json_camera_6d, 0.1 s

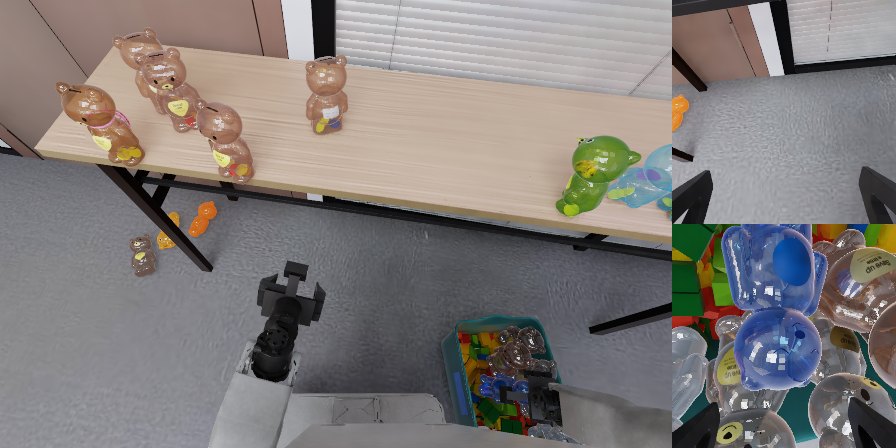R 569 485 946, 29 34 90, 7 -94 33, 80. L -89 132 742, 7 -41 91, 97 23 3, 89. Base. Camera 1321, 0 -48 -88
{"right": {"position": [0.569, 0.485, 0.946], "rotation": [-0.954, 0.035, 0.297, 0.069, -0.941, 0.331], "gripper": 0.080}, "left": {"position": [-0.089, 0.132, 0.742], "rotation": [0.224, -0.882, -0.415, 0.972, 0.235, 0.026], "gripper": 0.089}, "base": [0.000, 0.000, 0.000]}

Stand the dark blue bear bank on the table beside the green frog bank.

{"right": {"position": [0.564, 0.495, 0.968], "rotation": [-0.959, 0.028, 0.283, 0.071, -0.940, 0.333], "gripper": 0.079}, "left": {"position": [-0.089, 0.132, 0.742], "rotation": [0.224, -0.882, -0.415, 0.972, 0.235, 0.026], "gripper": 0.089}, "base": [0.000, 0.000, 0.000]}
